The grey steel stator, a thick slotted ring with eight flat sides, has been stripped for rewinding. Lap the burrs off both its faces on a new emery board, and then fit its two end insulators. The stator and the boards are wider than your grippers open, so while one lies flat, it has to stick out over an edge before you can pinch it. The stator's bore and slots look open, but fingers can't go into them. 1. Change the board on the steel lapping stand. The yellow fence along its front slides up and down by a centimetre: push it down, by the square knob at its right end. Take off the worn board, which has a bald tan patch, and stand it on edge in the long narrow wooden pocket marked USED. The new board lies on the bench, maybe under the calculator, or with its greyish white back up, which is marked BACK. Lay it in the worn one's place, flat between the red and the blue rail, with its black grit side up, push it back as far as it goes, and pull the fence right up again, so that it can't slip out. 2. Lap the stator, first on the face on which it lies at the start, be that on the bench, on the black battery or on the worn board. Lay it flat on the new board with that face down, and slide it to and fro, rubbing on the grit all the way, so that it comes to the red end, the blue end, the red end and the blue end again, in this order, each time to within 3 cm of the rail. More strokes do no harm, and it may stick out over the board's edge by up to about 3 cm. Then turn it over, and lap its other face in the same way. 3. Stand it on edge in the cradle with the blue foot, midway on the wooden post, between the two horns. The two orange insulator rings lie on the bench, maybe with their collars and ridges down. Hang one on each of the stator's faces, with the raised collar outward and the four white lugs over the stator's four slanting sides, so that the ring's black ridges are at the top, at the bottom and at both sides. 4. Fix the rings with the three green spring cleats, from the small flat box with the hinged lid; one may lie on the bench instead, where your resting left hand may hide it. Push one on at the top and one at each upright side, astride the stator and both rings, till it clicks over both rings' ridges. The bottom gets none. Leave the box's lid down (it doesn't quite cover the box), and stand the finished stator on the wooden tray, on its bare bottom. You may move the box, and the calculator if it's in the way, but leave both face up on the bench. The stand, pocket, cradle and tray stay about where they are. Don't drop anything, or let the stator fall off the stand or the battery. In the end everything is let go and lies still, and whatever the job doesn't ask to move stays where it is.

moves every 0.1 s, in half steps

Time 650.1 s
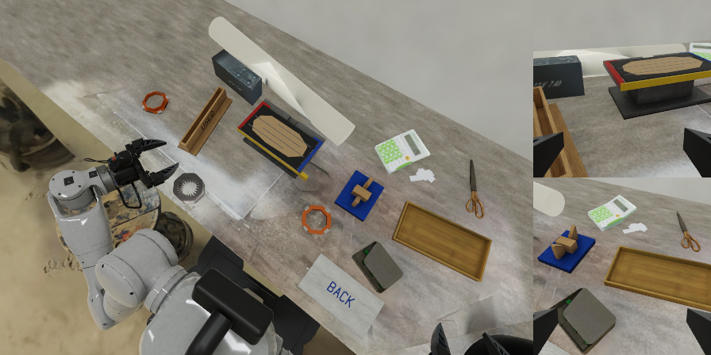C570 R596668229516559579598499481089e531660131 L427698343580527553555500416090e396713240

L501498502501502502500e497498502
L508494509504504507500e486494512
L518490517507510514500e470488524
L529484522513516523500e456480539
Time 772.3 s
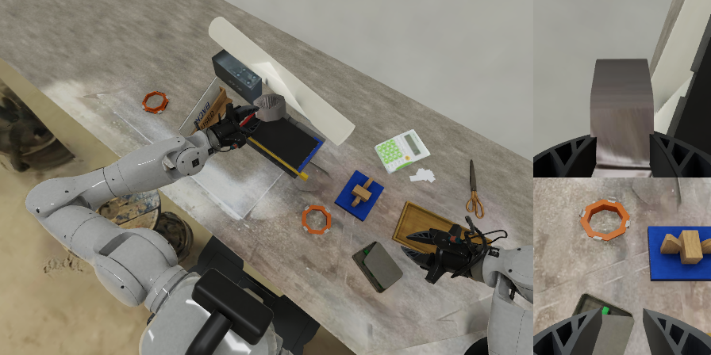C570 R586689276453582534558500581029e586648183 L492694374576517562512591460038e373673294

L496498472526506495490e495552456
L494498473527506497490e496548454
L493500471523504499490e497544456
L491500472522502500490e499540455
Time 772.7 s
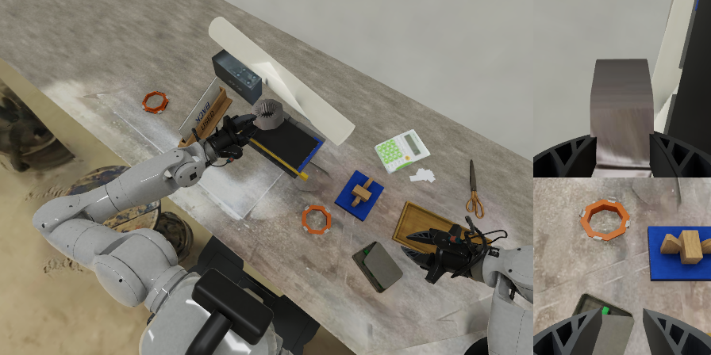C570 R586689276453582534558500581029e586648183 L490697370578509562509596475038e372682286

L495498470522504500490e500536457
L498498468521504498490e502532456
L496498469519502500490e503530457
L496502469516502502490e502526460
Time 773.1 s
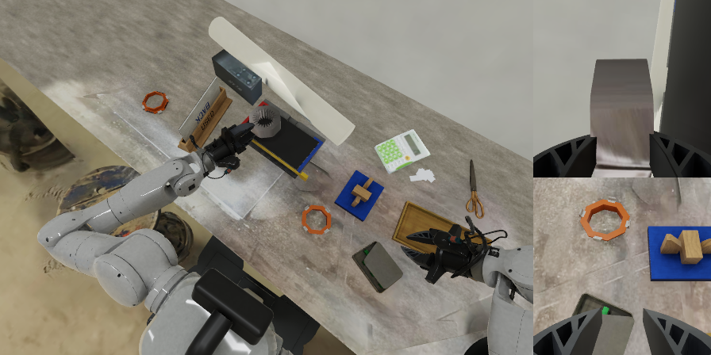C570 R586689276453582534558500581029e586648183 L488701365579504561505599487038e372689277

L499500469516504502490e504522462
L500496474514502500490e504518466
L499496477513502501490e503516469
L499496477510502501490e503512472
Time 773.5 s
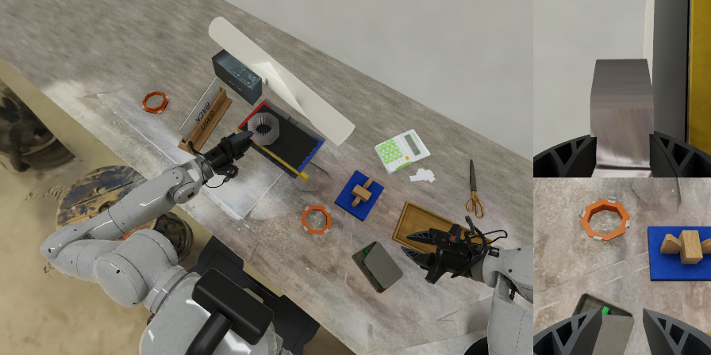C570 R586689276453582534558500581029e586648183 L487705361580503560500600495038e373693271

L501492480509502499490e502510477
L503488483509502499490e502508482
L505484485508502497490e501506487
L504482488505502497490e502502492
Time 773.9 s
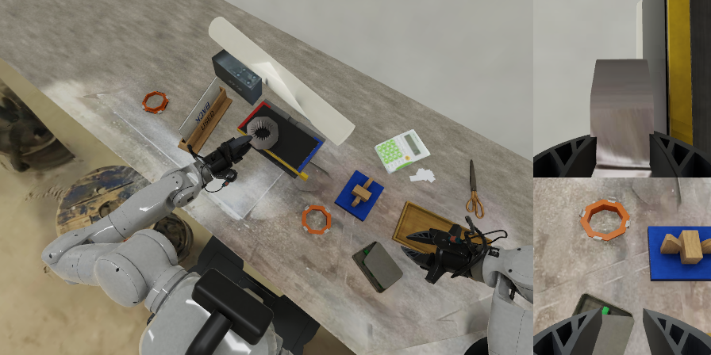C570 R586689276453582534558500581030e586648183 L486707359580503560498600498038e373694268

L506478491505502497490e499500496
L507476493504502495490
L507476493504502495490
L507476493504502495490
L507476493504502495490
L507476493504502495490
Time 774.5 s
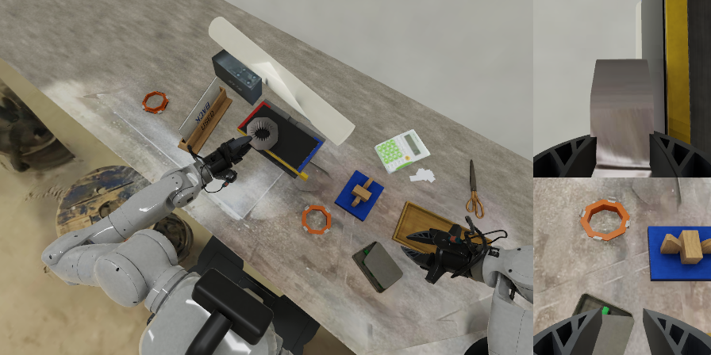C570 R586689276453582534558500581030e586648183 L486707359580503560498600498038e373694267

L507476493504502495490
L506482494
L503492498
L502496499
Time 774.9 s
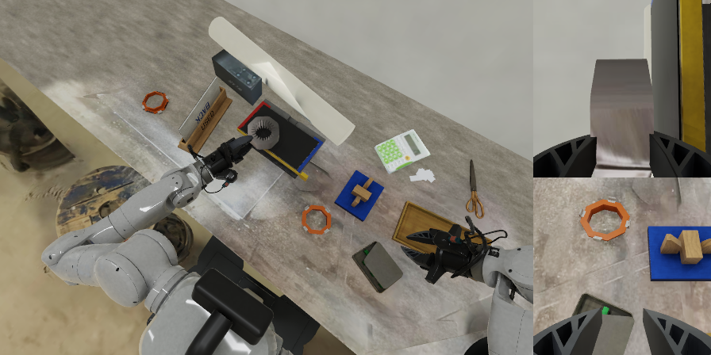C570 R586689276453582534558500581030e586648183 L487704358580501559500600499038e373694267

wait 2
L500502500
L500508500
L498514501
L499514503
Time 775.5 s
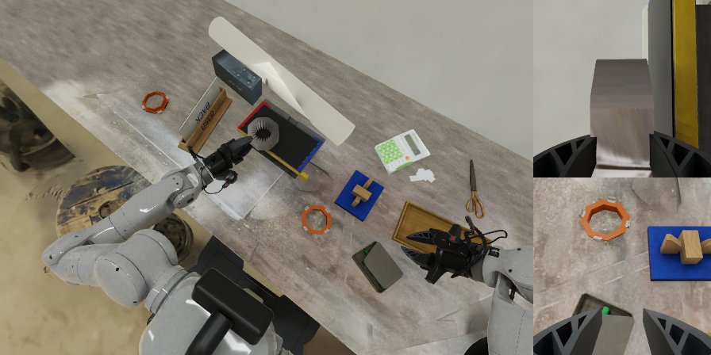C570 R586689276453582534558500581030e586648183 L487706358581500559500600499038e374694267

L499510503
L501510502
L499510503
L499508503
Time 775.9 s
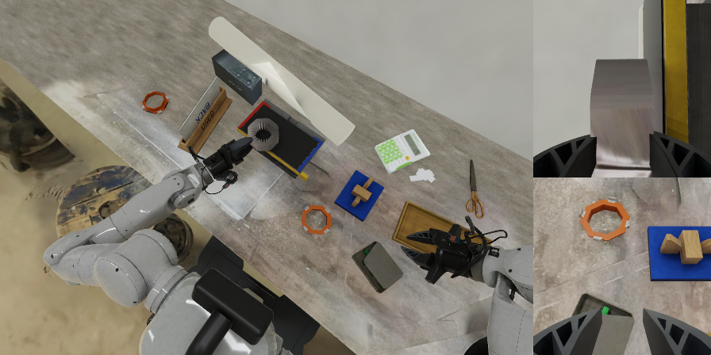C570 R586689276453582534558500581030e586648183 L487708358580500559500600499038e374695267

L499508503
L500508500
L500508500
L501506502
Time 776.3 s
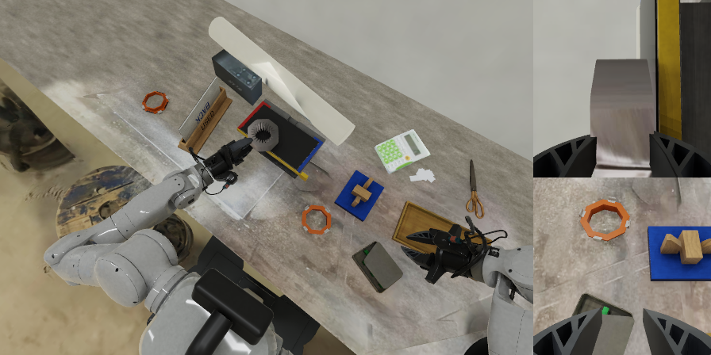C570 R586689276453582534558500581030e586648183 L487709358580500559500600500038e374695267

L501508502
L501506502
L498508501
L498508501
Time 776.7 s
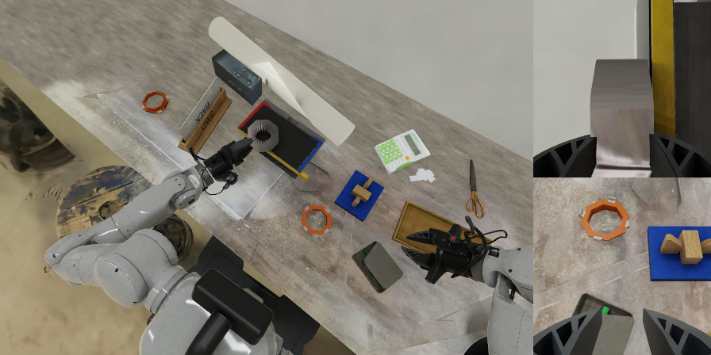C570 R586689276453582534558500581030e586648183 L487710358580500559500600500038e374695267

L499510503
L501508502
L500508500
L500508500
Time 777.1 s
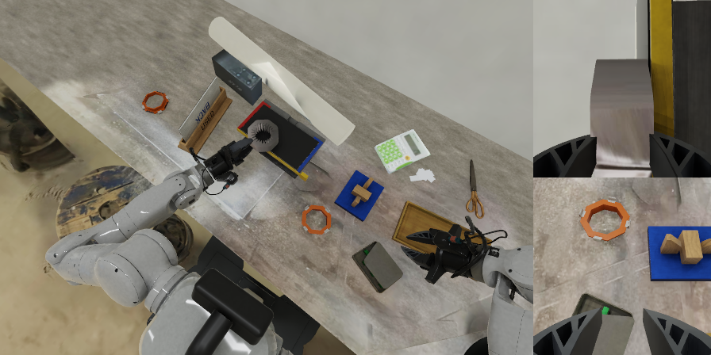C570 R586689276453582534558500581030e586648183 L487710358580499559501600500038e375696267

L500508500
L500508500
L500508500
L500508500
L500506500
L500506500
L496506505
L492506510
L490506514
L490506514
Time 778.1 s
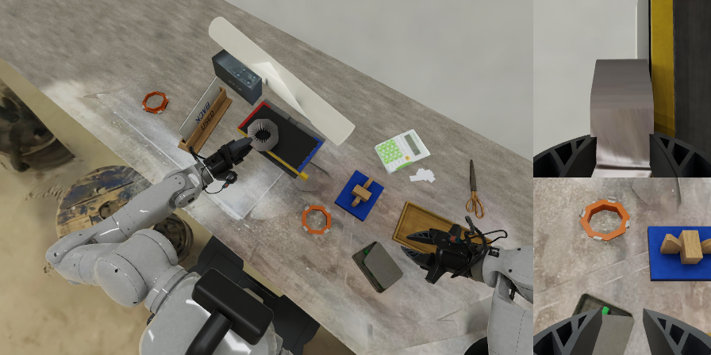C570 R586689276453582534558500581030e586648183 L486710359581499559501600500038e375696268

L490506514
L489506512
L486506512
L488506510
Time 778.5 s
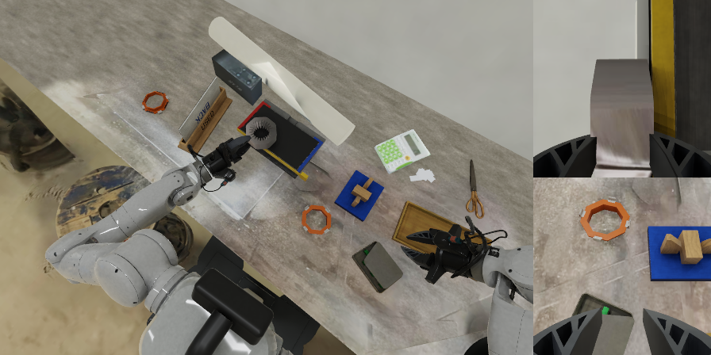C570 R586689276453582534558500581030e586648183 L485710361581499559501600500038e374695268

L489506509
L489506509
L489506509
L488506508
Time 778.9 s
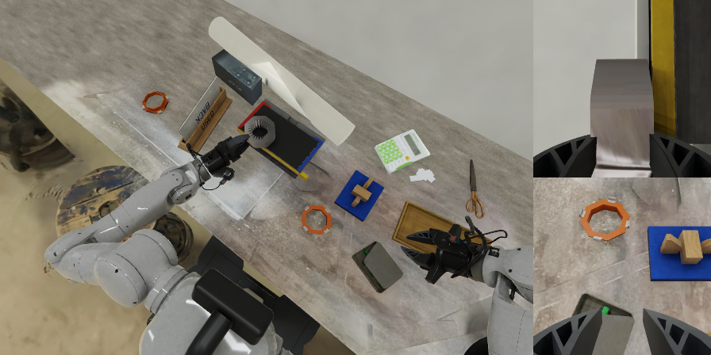C570 R586689276453582534558500581030e586648183 L484710362581499559501600500038e374695268

L488506508
L488506508
L489506509
L489506509
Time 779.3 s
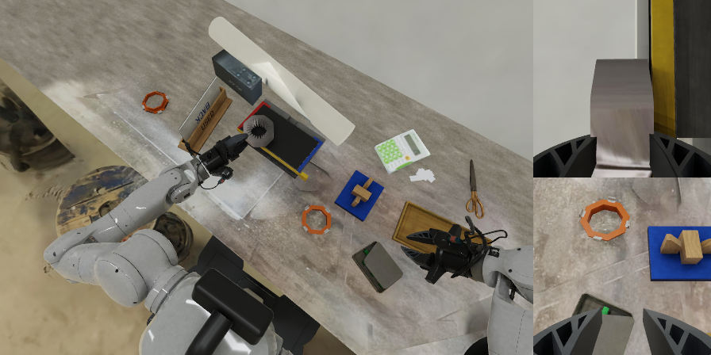C570 R586689276453582534558500581030e586648183 L483710363581499559501600500038e374695268

L489506509
L492506506
L493506504
L495506503
L495506503
L495506503
L495506503
L495506503
L495506503
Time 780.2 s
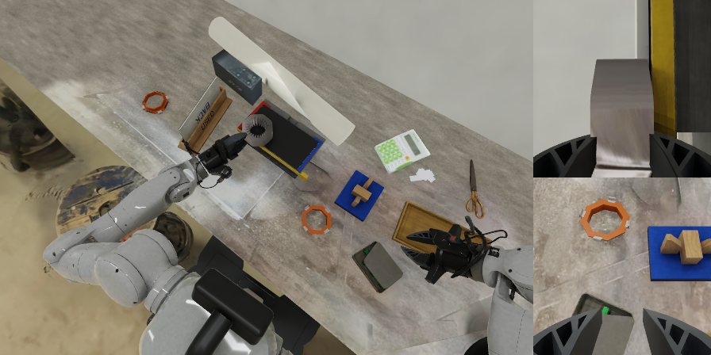C570 R586689276453582534558500581030e586648183 L482710364581499559501600500038e374695268

L497506502
L498504501
L498504501
L498504501
L506506491
L515506483
L513504484
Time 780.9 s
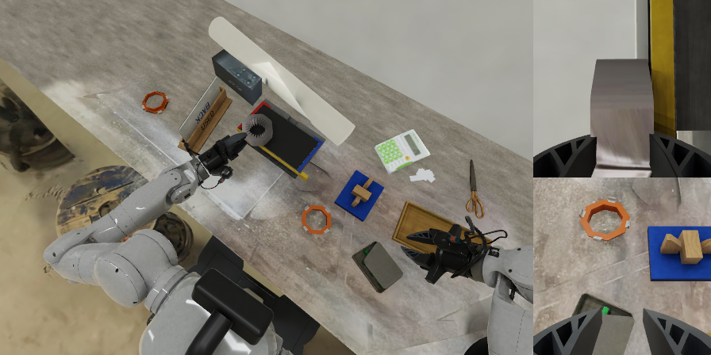C570 R586689276453582534558500581030e586648183 L482710363580499561500600501038e374695268

L521504477
L527504475
L532504469
L531504470
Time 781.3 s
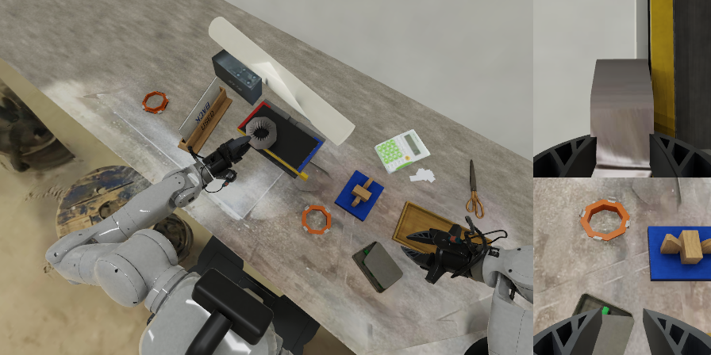C570 R586689276453582534558500581030e586648183 L486710360579499561500600501038e375696268

L531504470
L533506471
L533506471
L531504470
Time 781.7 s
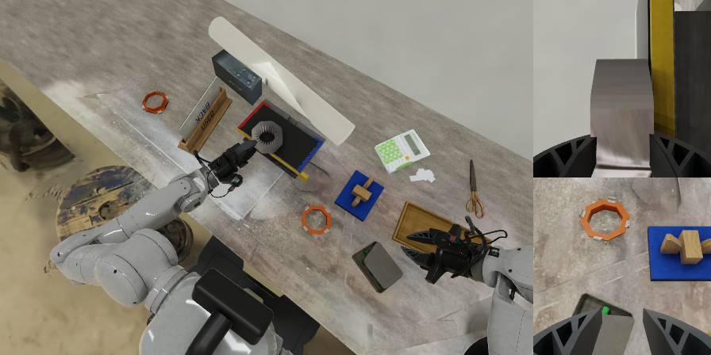C570 R586689276453582534558500581030e586648183 L490710357579499561500600501038e376698267

L531504470
L532506469
L532506469
L531506470
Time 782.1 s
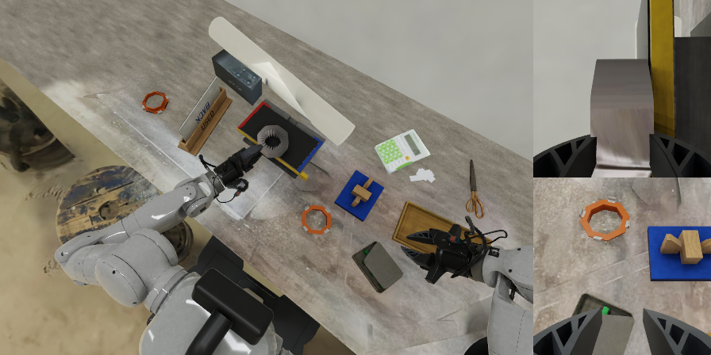C570 R586689276453582534558500581030e586648183 L495710353579499561501600501038e378700267

L532504472
L532506472
L531506470
L531506470
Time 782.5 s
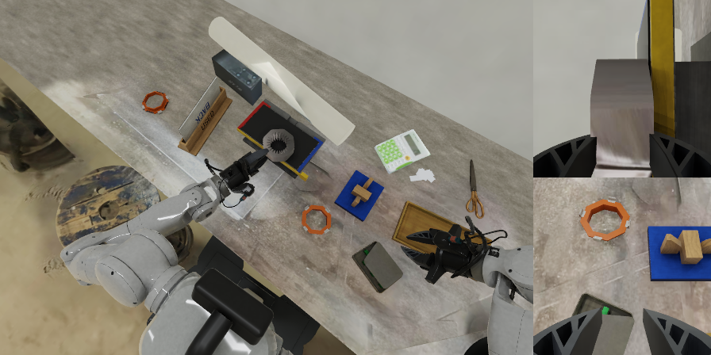C570 R586689276453582534558500581030e586648183 L500710349579499561501600501038e380702267

L532506469
L532506469
L531506470
L531506470
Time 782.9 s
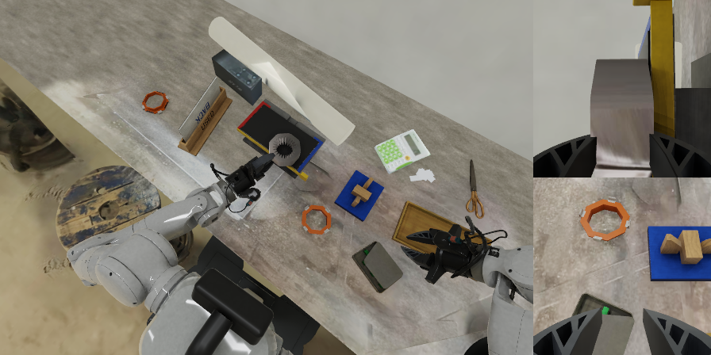C570 R586689276453582534558500581030e586648183 L504710346579499561501600501038e382704267

L514506486
L499506503
L496506508
L486506512
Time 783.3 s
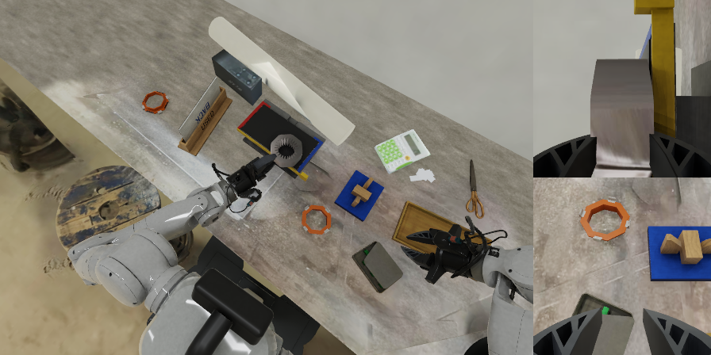C570 R586689276453582534558500581030e586648183 L505710345581499559501600500038e382704267

L479506516
L474506519
L474506519
L476506518
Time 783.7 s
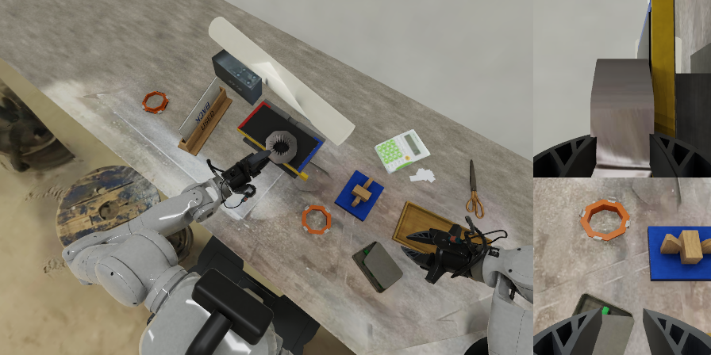C570 R586689276453582534558500581030e586648183 L500710349581499559501600500038e380702268

L474506519
L474506519
L474506519
L476506518
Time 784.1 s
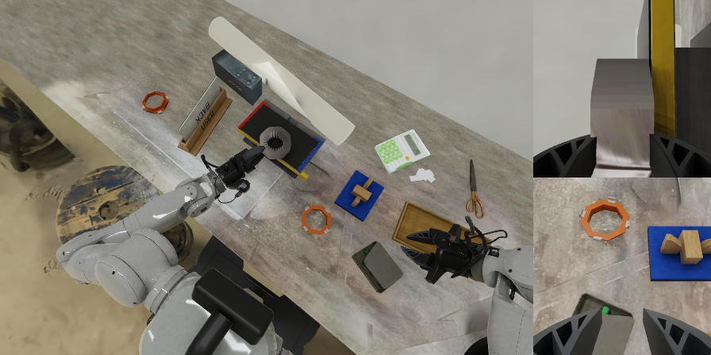C570 R586689276453582534558500581030e586648183 L496710353581499559501600500038e378700268

L476506518
L474506519
L474506519
L474506519
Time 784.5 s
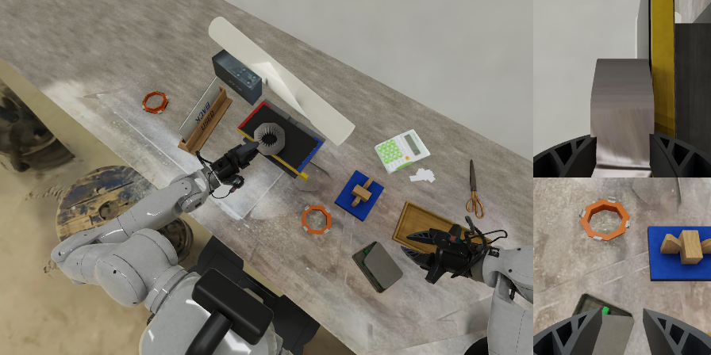C570 R586689276453582534558500581030e586648183 L491710356581499559501600500038e376698268

L474506519
L474506519
L474506519
L474506519
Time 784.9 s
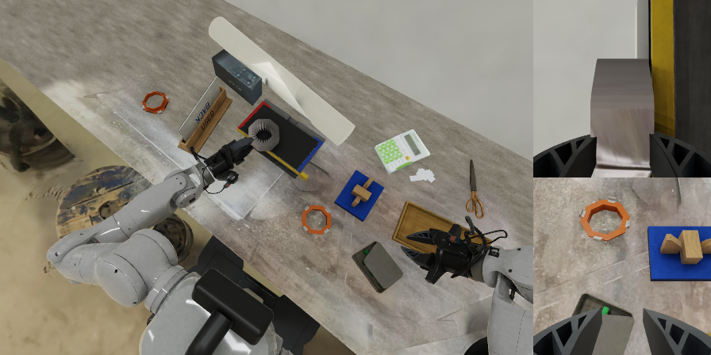C570 R586689276453582534558500581030e586648183 L487710359581499559501600500038e375696268

L473506520
L473506520
L475506521
L492506503
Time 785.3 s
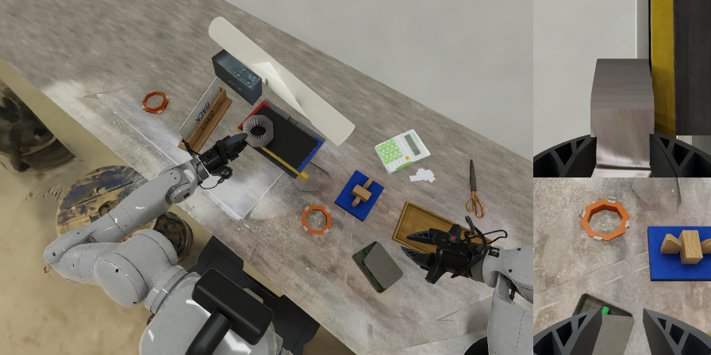C570 R586689276453582534558500581030e586648183 L482710363581499559501600500038e374695268

L507506486
L518506476
L527506472
L531506470
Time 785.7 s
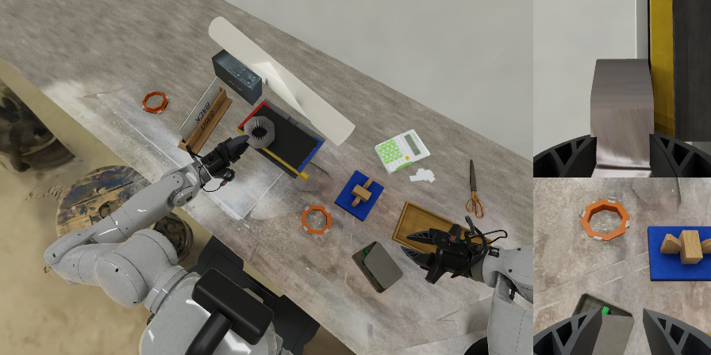C570 R586689276453582534558500581030e586648183 L484710361579499561501600501038e374695267

L532506472
L532506472
L531506470
L531506470
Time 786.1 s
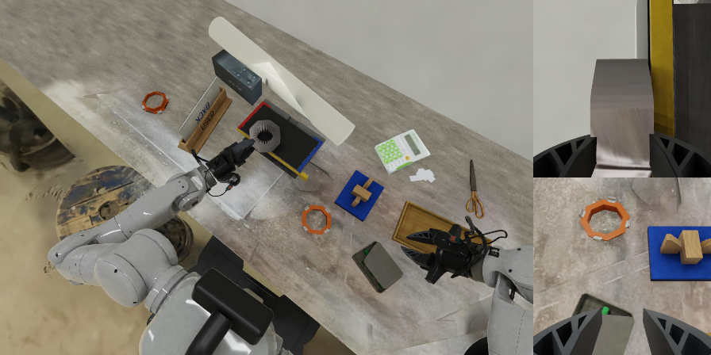C570 R586689276453582534558500581030e586648183 L489710358579499561501600501038e375697267

L532506472
L532506472
L531506470
L531506470
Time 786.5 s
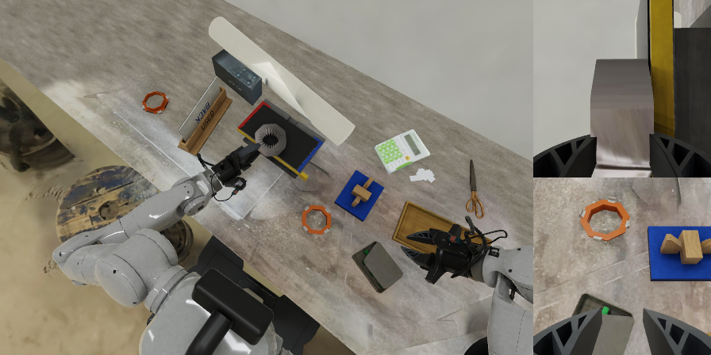C570 R586689276453582534558500581030e586648183 L493710354579499561501600501038e377699267

L532506472
L522506478
L520506480
L522506478
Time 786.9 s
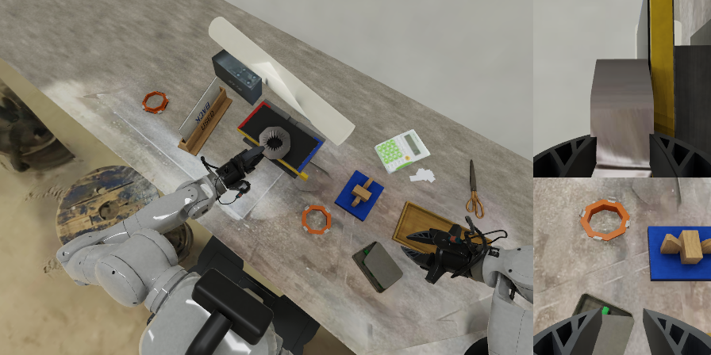C570 R586689276453582534558500581030e586648183 L496710352579499561501600501038e378700267

L523506477
L522506478
L520506480
L520506480
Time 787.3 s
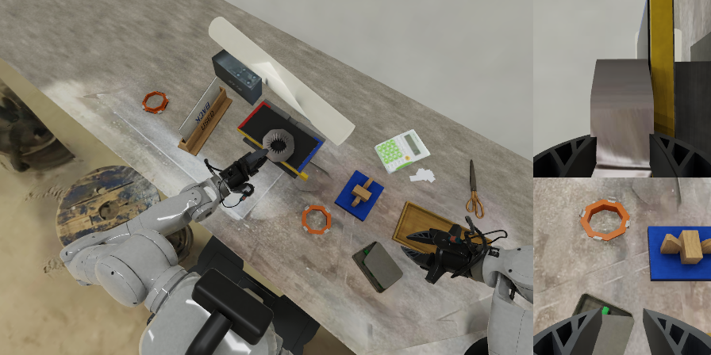C570 R586689276453582534558500581030e586648183 L499710349580499561501600501038e379702267

L518506481
L517506482
L517506482
L515506483
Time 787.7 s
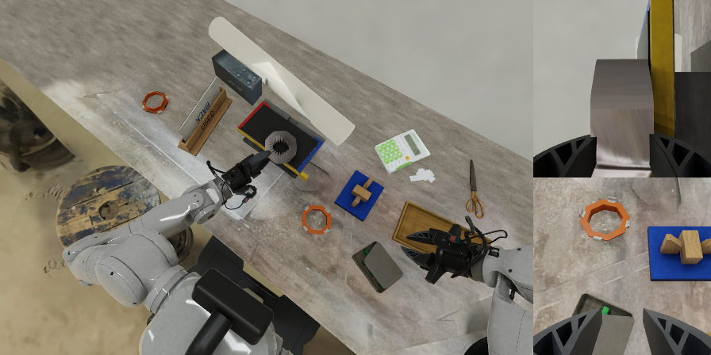C570 R586689276453582534558500581030e586648183 L501710348580499561501600501038e380702267

L515506483
L515506483
L515506483
L512506485
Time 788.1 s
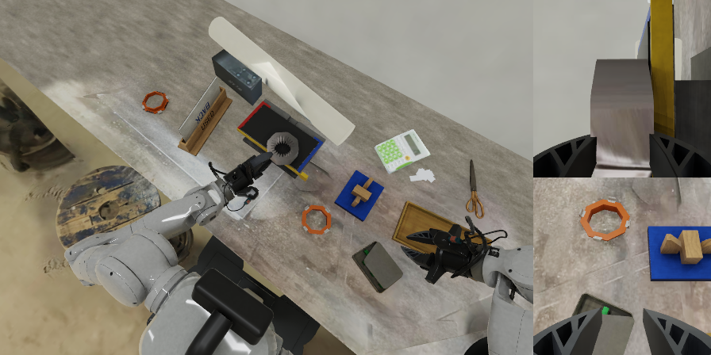C570 R586689276453582534558500581030e586648183 L502710347580499561501600501038e381703267

L512506485
L512506485
L513506484
L513506484
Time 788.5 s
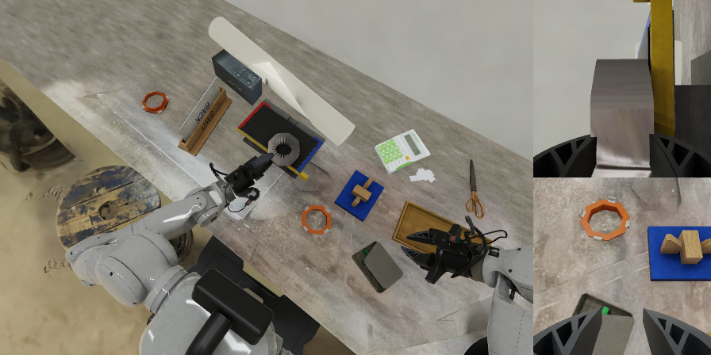C570 R586689276453582534558500581030e586648183 L503710346580499561501600501038e381704267

L515506483
L513506484
L513506484
L513506487
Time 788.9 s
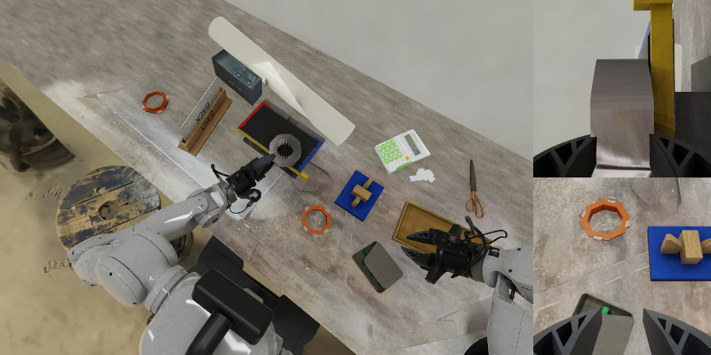C570 R586689276453582534558500581030e586648183 L504710345580499561501600501038e382704267

L511506488
L508506490
L508506490
L508506490
L506506491
L505506489
L505506489
L506504491
L506504491
L506506491
L505506489
L505506489
L506504491
L506506491
L506506491
L505506489
L505506489
L506504491
L506506491
L506506491
L505506489
L505506489
L506504491
L506506491
L506506491
L505486489
L505466489
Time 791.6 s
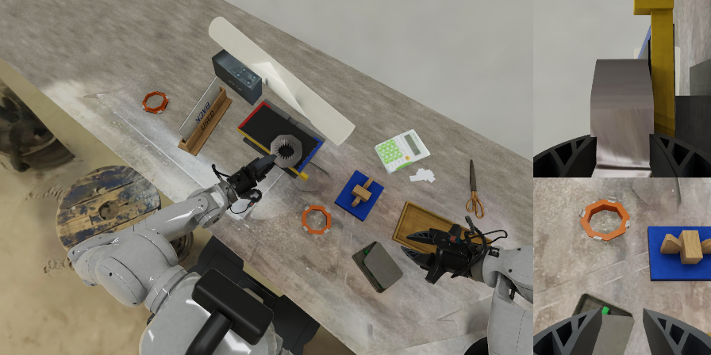C570 R586689276453582534558500581030e586648183 L505710345580501560499600499038e382704267

L506448491
L506432494
L505446497505500497490
L505466497505502497490
